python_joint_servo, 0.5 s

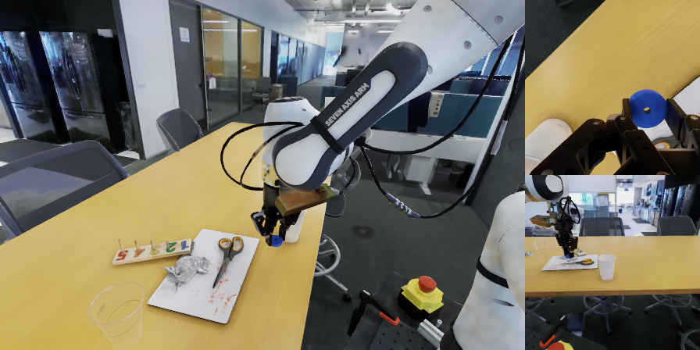R joints 9 -8 -5 -151 -3 144 24, 431 29 125, 2 -1 -100, 30 96 0, 37. Camera 115 451 547, 59 -68 -42, -74 -67 3
arm.servo_j([0.157, -0.142, -0.087, -2.628, -0.054, 2.515, 0.411])
arm.gripper.move(0.037)

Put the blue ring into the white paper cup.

arm.servo_j([0.095, -0.102, -0.175, -2.523, -0.044, 2.435, 0.230])
arm.gripper.move(0.000)
